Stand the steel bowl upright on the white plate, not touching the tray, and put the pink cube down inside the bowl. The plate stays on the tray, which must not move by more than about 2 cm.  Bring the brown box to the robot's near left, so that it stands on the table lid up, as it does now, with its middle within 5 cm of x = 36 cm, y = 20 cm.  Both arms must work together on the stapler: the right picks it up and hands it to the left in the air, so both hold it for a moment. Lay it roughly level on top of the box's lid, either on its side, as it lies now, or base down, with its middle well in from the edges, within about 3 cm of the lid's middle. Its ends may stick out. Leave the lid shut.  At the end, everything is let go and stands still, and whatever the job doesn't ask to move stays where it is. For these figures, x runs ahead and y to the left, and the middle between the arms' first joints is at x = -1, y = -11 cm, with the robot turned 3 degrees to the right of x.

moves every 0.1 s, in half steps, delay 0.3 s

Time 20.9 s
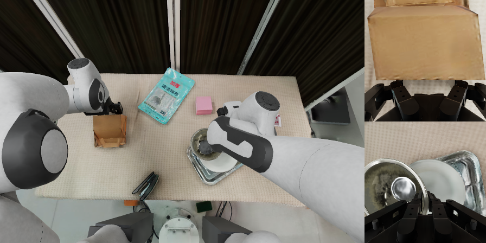C569 R542698305482598494595519524009e559557223 L416718338502598483400502495070e426575263

R542530503506496498492 L498492445
R523532508506496500492 L495492455505502502500
R513532512507498502492 L495494461505502502500
R506530515507500502492 L493494466505502502500
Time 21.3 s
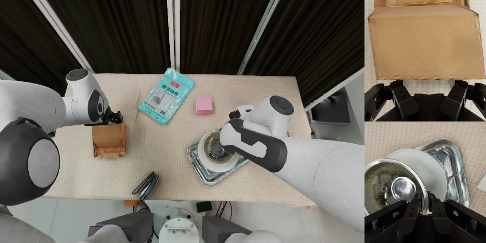C569 R553701303484599493596517524009e562557224 L417718327503598483400502495070e426571258

R500522515507502502492 L492496480505502502500
R496518517506502500492 L490496485505502502500
R496514517507502497492 L489496489505502502500
R497512519507500497492 L489496489505502502500
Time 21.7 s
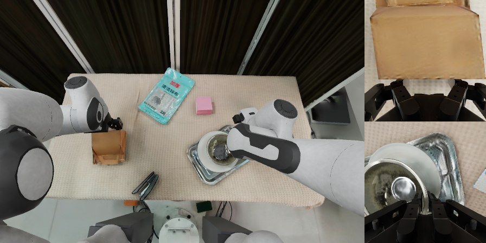C569 R557706302484598492595518525009e569559226 L418718320503599483400502495070e427568254

R497512519507500497492 L491498488505502502500
R497512519507500497492 L491498488
R497512519508502499492 L491498493
R497508519508502499492 L490496497
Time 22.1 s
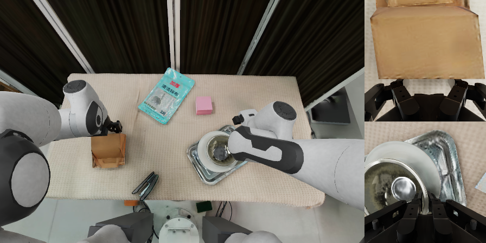C569 R557708302483598492595518525009e572560228 L418717317503599483400502495070e427567252

R497504519508502499492 L491496504
R497502519507502497492 L490496508
R497500520507500497492 L489498511
R497498520507500497492 L490498513
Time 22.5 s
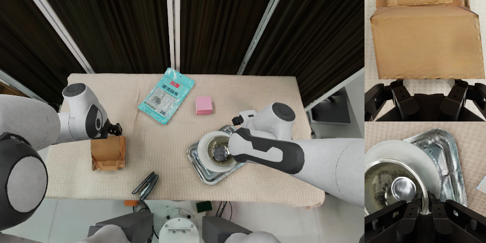C569 R557709302483598492595518525009e574561229 L418718314503599483400502495070e427566251

R497498520507500497492 L491498510
R498498516506502498492 L494500507
R498500512 L500500504
R498500507
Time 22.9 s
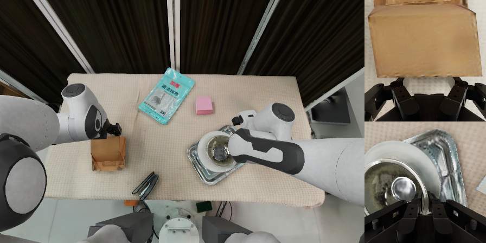C569 R557710302484598493595517525009e574561230 L417717315502599485400501496070e427566250

hold
hold
hold
hold
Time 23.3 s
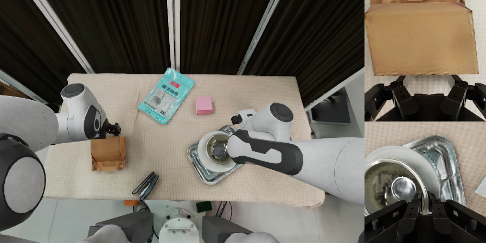C569 R556710304485599495595516525009e574561230 L416717315502599486400501496070e426566250

hold
hold
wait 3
R501500497500498500532
R501500497500498500532
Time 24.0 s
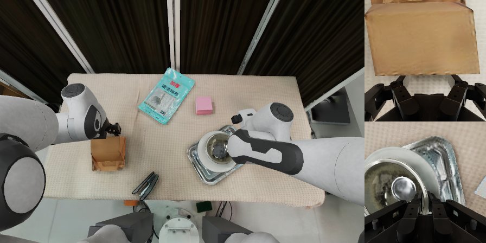C569 R556710304484599496596516525009e574561230 L417717315502599486400501496070e426566250

R501500497500498500531
R501500497500498500522
R501500497500498500513
hold
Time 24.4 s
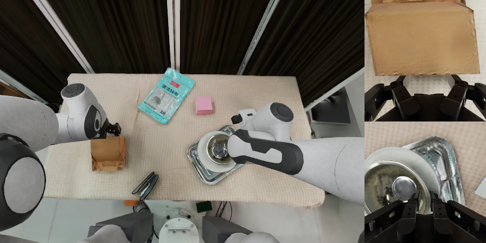C569 R556710304484599496596516525023e574561230 L417717315502599486400501496070e426566250

hold
hold
hold
hold
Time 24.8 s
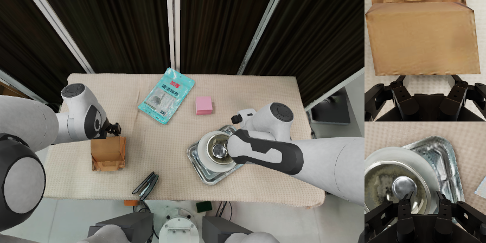C569 R556710304485599496595516525040e574561230 L417717315502599486400501496070e426566250

hold
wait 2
R501482497 L498484507
R501464497 L500468515
R489444494497506499500 L499436520
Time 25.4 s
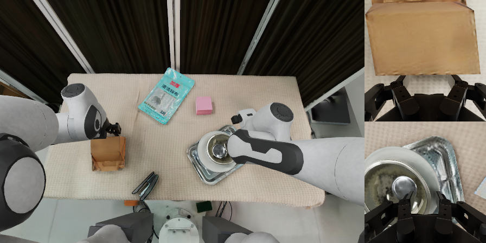C569 R556710304485599496595516526040e574561230 L417717315502599486400501496070e426566250

R481428486495510498500 L498406518
R457424474491518493540 L500378511
R439424464487524488540 L500360504
R409442450481534484540 L500360496
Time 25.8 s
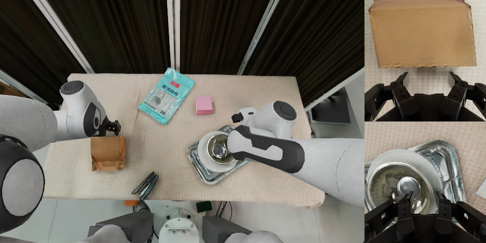C569 R554706304481598496595520525040e570560227 L417714318501599487400501496070e427565248

R387456442477542481533 L500368489
R363472436474552482524 L500408485
R351482432473558485515 L502448484
R343490429471562488506 L502480484
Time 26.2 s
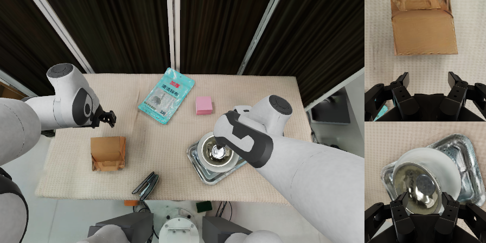C569 R543697300479597490597522511066e549556219 L416696321501599487400501496070e428560238

R339492430472564489500 L502498484494500500500
R335494432471566492500 L502502484494500500500
R332492435472566494500 L502502484494500500500
R336496438472564494500 L502502488
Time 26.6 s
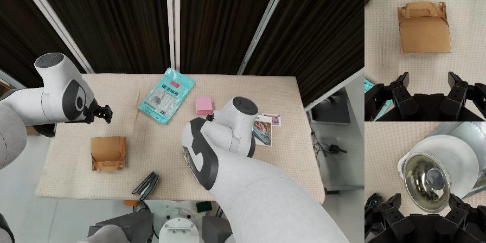C569 R521695289481596480597516484085e534557211 L416687321501599488400501496070e428557231

R336498440473562496500 L502500493
R349510445475554497500
R362520451478548498500
R392534465483538500500
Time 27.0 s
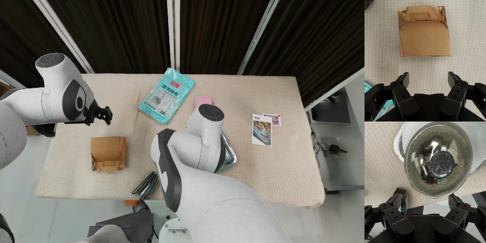C569 R498696279478594473589508455085e529558207 L416687320501599486400500495070e428557231

R415544475488532498500
R444552488494522496500
R463560493497516493500
R480550497499510492500
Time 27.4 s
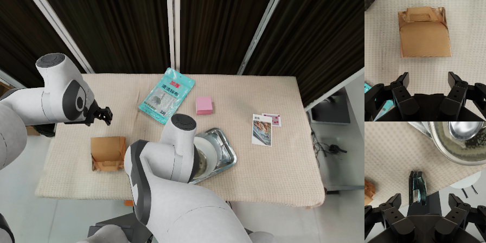C569 R477698270472591468579503439085e524560208 L416687319501599485400500496070e428557231

R490536502500508494500
R496524506500506496500
R498514507
R498510505
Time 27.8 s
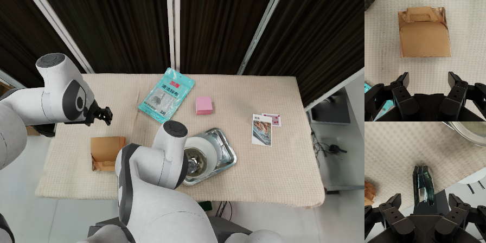C569 R471704267471590468575501434085e517564207 L416687319501599485400500496070e428557231

R497510503
R499510503
R501510502
R501506502
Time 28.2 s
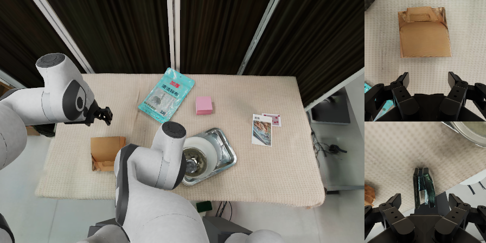C569 R471705268471591469574501433085e514565206 L416687319501599485400500496070e428557231

hold
hold
hold
hold
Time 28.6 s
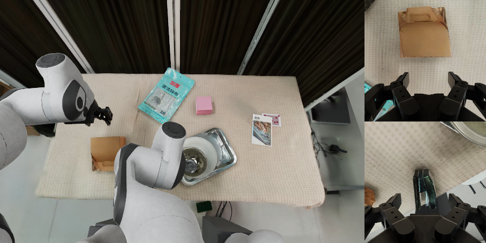C569 R471706268472591469573500432085e512566206 L416687319501599485400500496070e428557231

hold
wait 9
R497510497498500501485
R493522494498500501485
R493538492500500500488
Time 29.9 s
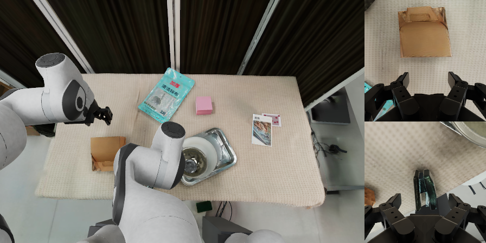C569 R471706268472591469574500432085e512567206 L416687319501599485400500496070e428557231

R493548494
R497552497
R501552502502498493500
R502548506502498493500
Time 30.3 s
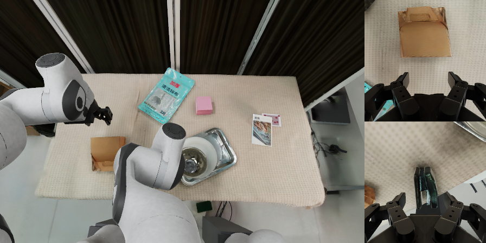C569 R469707267469590468573501432070e511567206 L416687319501599485400500496070e428557231

R501544508502498493500
R500542506502498495500
R500536506
R500536506
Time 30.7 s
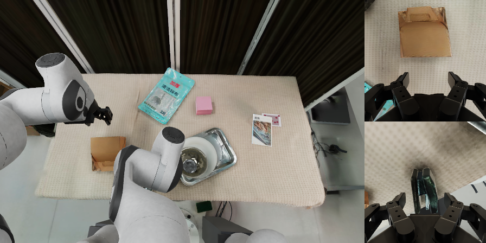C569 R469712266469590468573501432070e507570206 L416687319501599485400500496070e428557231

R502534506
R502530506
R502528506
R502524506500500496460
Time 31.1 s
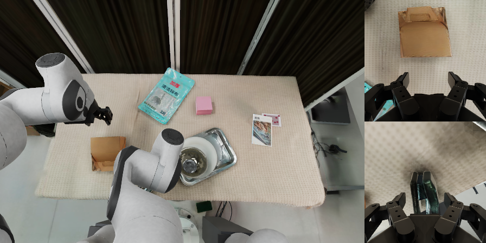C569 R468715266470590468574501432070e505572206 L416687319501599485400500496070e428557231

R502520506500500496460
R502520506500500496460
R502518506500498496460
R502518506500498496460
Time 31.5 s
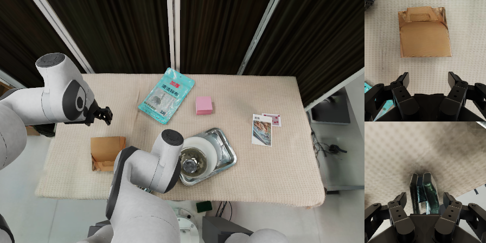C569 R468716266470590468574501432062e503573206 L416687319501599485400500496070e428557231

R504518505502498495460
R504518505502498495460
R504518505502498495460
R504518505502498495490
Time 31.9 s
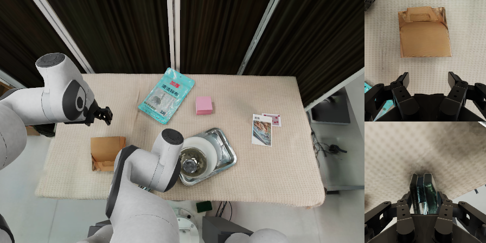C569 R468717266469589468574501432045e503574206 L416687319501599485400500496070e428557231

R504518505504498494490
R504518505504498494490
R504518505504498494490
R504518505504498494490
R504518505504498494490
R504518505504498494490
R504518505504498494490
R504518505504498494490
R504518505504498494490
R504518505504498494490
R504518505504498494490
R504492505504498494490 L507494495499488496515
R504466505504498494490 L513490490496474495515
R505432507504500494490 L523480482494456491512
R502398506502502495490 L533472480494444490500
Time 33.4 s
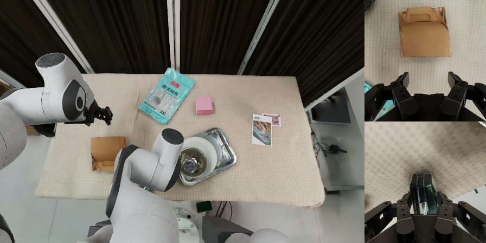C569 R468717266469589467574501432045e503573206 L416687319501599485400500495071e428557231

R495376515499514498490 L541464478492432486500
R490366519496524501490 L544460474492424484500
R492378540494542502490 L547460471492420484500
R492394557494554502490 L546460469492418484500
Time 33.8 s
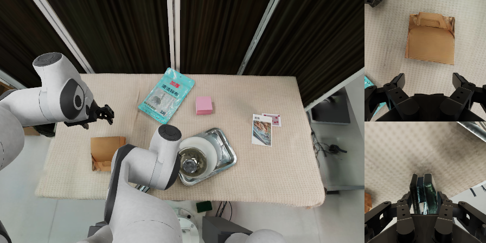C569 R469710269473591470575500433045e506571204 L419685316506598482403501475085e428556229

R488418584494568502490 L547462466492416484500
R484434607496578500490 L546462465492416484500
R479446616497580499490 L545462463492416484500
R477452621499580498490 L545462461493416483500
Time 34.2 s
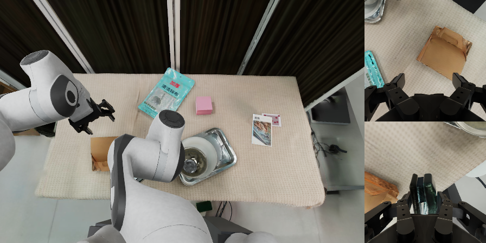C569 R467693277466591475561501421045e517564203 L424680313519596482421504439085e429555224

R479460611501572497490 L543462462493416483500
R482468602500564496490 L542462460494414485500
R486482568500544496490 L542468464495422487500
R490492540502528495490 L541474469496428489500
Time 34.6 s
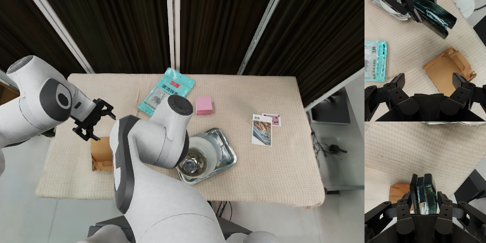C569 R464683295457590489524500403045e517564205 L432675308533594488457503410085e430554215

R493498520502516495490 L541486478499442492500
R494500511501512497490 L542498486502452493500
R493498509501510497490 L538510493503468497500
R495496509502508499490 L534518499506478500500
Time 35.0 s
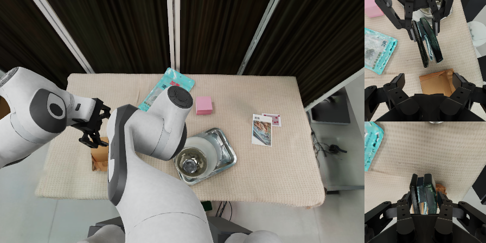C569 R463681302457590495509499400045e513566205 L438670304541591494487499401085e431554206

R495496509502506499490 L524516506506486500500
R498496505 L514510507507490502500
L506506509507492502500
L500504511507494502500
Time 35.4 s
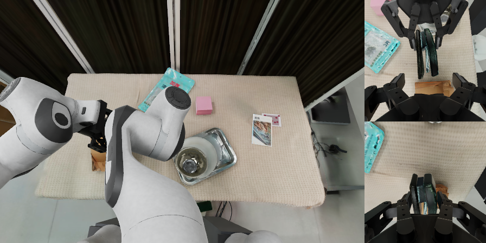C569 R462681303458591497506500400045e512567204 L444671301543590498502497400085e432554201

L500502511509494501500
L500502511506494500500
L500502506506496500500
hold
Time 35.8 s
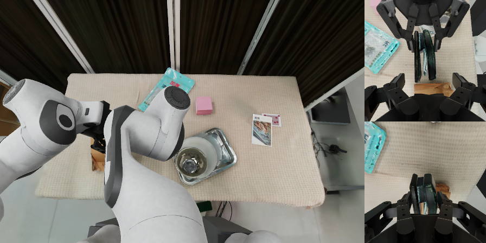C569 R462681303458591498505500400045e512567204 L445672301543590499503497400085e432554201

hold
hold
hold
hold
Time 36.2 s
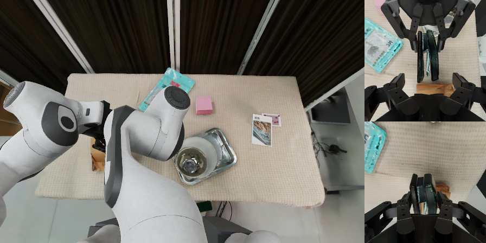C569 R462681303458591498505500400045e512567204 L445672302543590502505500400085e432554200

hold
hold
hold
hold
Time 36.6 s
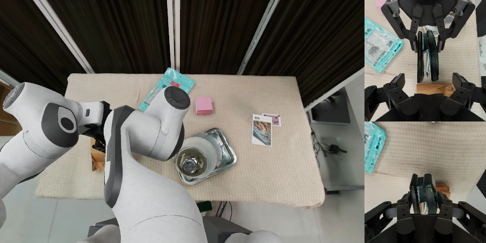C569 R462681303458591498505500400045e512567204 L445672302543590503505500400085e432554200

hold
hold
hold
L511514500498498501500
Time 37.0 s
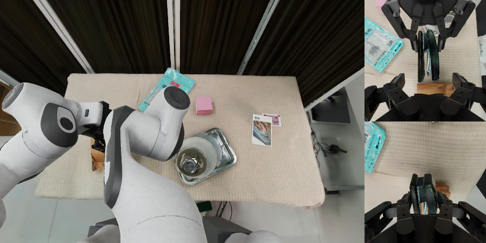C569 R462681303458591498505500400045e512567204 L444672302543590503505501400085e432554200

L520524501498496501500
L525536503
L526542505498496501500
L524542506
L522536506500496500500
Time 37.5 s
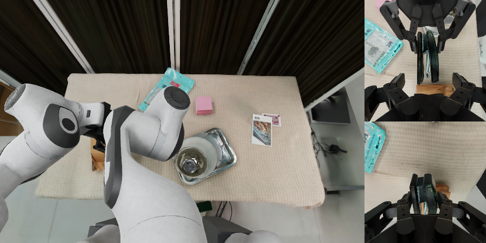C569 R462681303458591498505500400045e512567204 L446673302543590503505501400085e433554200

L516526509
L514522507
L514520507
L514522507
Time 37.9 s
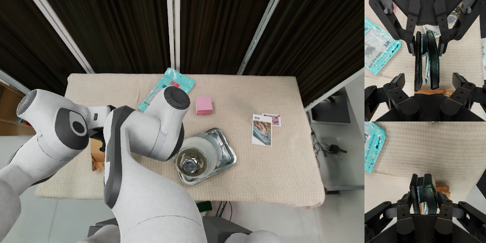C569 R462681303458591498505500400045e512567204 L449678302543590503508500400085e433554203

L516524507
L516522507
L513518506501502502460
L509512507501502502460
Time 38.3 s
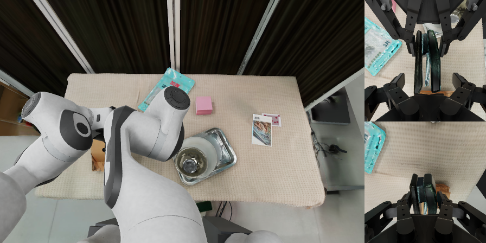C569 R462681303458591498505500400045e512567204 L450680302543590504508500400085e433554205

L507508506501500502460
L507506506500500500460
L507506506500500500460
L507506506500500500460
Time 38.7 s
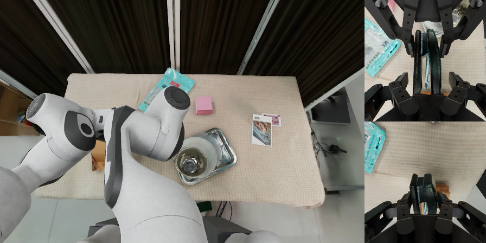C569 R462681303458591498505500400045e512567204 L450682302543590504508500400069e433554207

L504504505500500500460
L501502504500500500460
R494498500 L500502504500500500460
R494498500 L500500504500500500460
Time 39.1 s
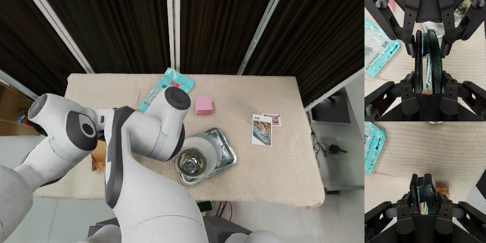C569 R463681303458591498505500400045e512566204 L451682302543590504508501400046e433554207

R494498500
R494498500
R494498500
R494498500
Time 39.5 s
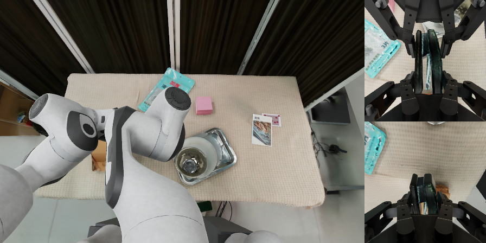C569 R463682303458591498505500400045e512566204 L451682302543590504507501400046e432554207

R494498500
R494498500
R494498500
R494498500
R494498500
R494498500
R494498500
R494498500
R494498500498500501530
R494498500498500501530
R494498500498500501530
R500502500498502501522
R510510498499502498513 L501492502
R514514497499504496505 L501488502
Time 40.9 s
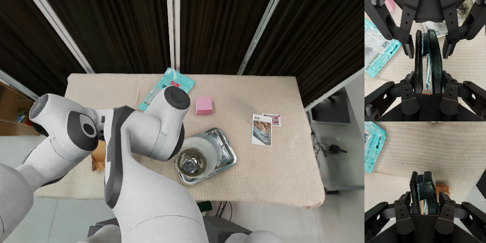C569 R462680303457590498506500400056e512566204 L451683303543590504508501400046e432554208

R514514497 L502490499
R514514497 L501492497
R511510500 L500494496
R507506502 L502494495
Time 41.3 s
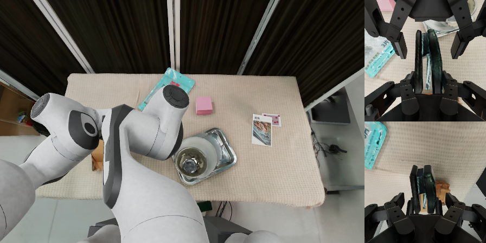C569 R461680303457590498506500400074e513566204 L451684303543590504508501400046e432554209

R503504503 L502494493
R501502504 L502494493
R501502504 L502496493
R509484505 L499500492
